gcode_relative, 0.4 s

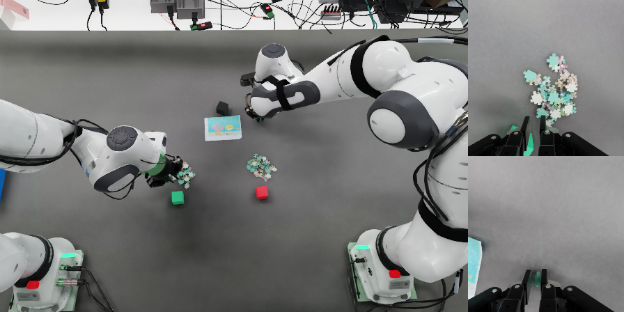R 514 -164 22, -4 1 -100, 32 -95 -3, 16. L 257 155 60, 5 -18 -98, 60 -78 17, 16. Camera -80 -29 1024, 40 -3 -92, -3 -100 2

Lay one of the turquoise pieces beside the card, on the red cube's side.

T1 G91 G1 X0.0 Y-0.3 Z-0.1 A-0.1 B-0.1 C0.1 S27.5
T2 G91 G1 X0.0 Y0.0 Z0.0 A0.0 B0.0 C0.0 S15.5
